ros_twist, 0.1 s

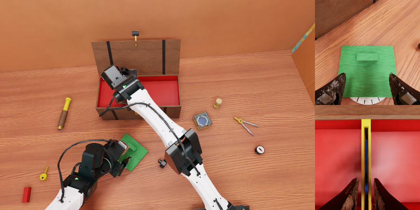R 484 41 145, 46 -3 -89, -7 -100 -1, 20. L 260 97 71, 50 -49 -71, -70 -71 0, 67. Camera 62 -36 909, 43 -3 -90, -9 -100 -1

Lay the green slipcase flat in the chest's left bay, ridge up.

right_twist: {linear: {x: 0.000, y: 0.000, z: 0.000}, angular: {x: 0.00, y: 0.00, z: 0.00}}
right_gripper: {position: 0.020}
left_twist: {linear: {x: 0.000, y: 0.000, z: 0.000}, angular: {x: 0.00, y: 0.00, z: 0.00}}
left_gripper: {position: 0.067}
